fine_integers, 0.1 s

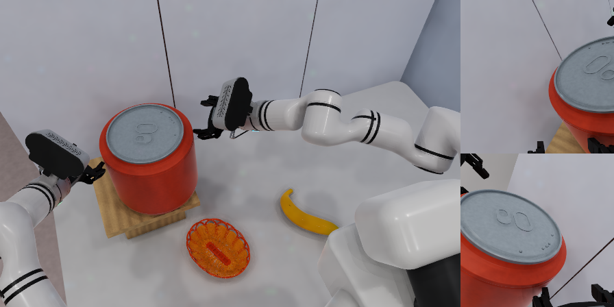R 562 91 295, 71 42 -56, 69 -57 45, 62. L 550 356 297, 74 -36 -56, -64 -62 -45, 61. Camera -48 276 998, 56 -23 -80, -39 -92 0
56170,9079,29498,23495,14538,14585,6172,54959,35627,29740,-23742,13419,-14398,6137

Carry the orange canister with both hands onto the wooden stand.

56201,8952,29445,23497,14515,14550,6200,54968,35618,29743,-23705,13436,-14401,6200
